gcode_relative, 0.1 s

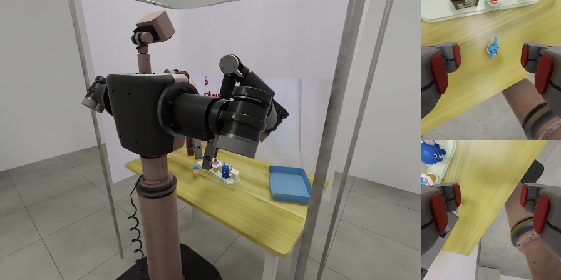R 216 -102 169, -10 19 -98, -91 -41 2, 105. L 299 73 115, -10 -24 -97, -43 -87 25, 106. Camera -414 -637 572, 72 61 -34, 64 -76 0

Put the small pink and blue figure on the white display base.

T1 G91 G1 X-2.2 Y-7.9 Z3.8 A-0.8 B-0.5 C-0.6 S106.0
T2 G91 G1 X-2.8 Y-4.6 Z-4.8 A-0.2 B0.1 C-2.9 S105.7
